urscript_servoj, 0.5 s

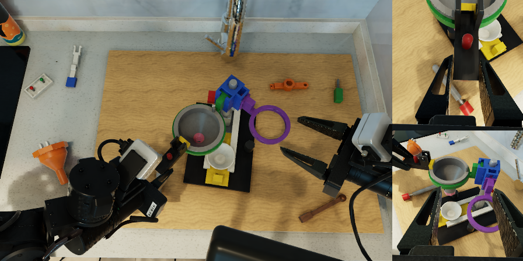R joints 30 89 -68 -14 39 -30, 382 -42 272, 28 92 -26, 96 -28 2, 50. L joints -47 73 -26 -34 25 5, 306 157 169, 74 -35 -58, -42 -91 0, 23. Camera 194 62 706, 34 10 -93, 27 -96 0
servoj([0.5196, 1.5620, -1.1894, -0.2424, 0.6737, -0.5228]) # right
rq_move(118) # right
servoj([-0.8166, 1.2801, -0.4542, -0.5853, 0.4442, 0.0870]) # left
rq_move(192) # left

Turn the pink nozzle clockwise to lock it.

servoj([-0.8136, 1.2859, -0.4485, -0.5959, 0.4420, 0.0910]) # left
rq_move(145) # left
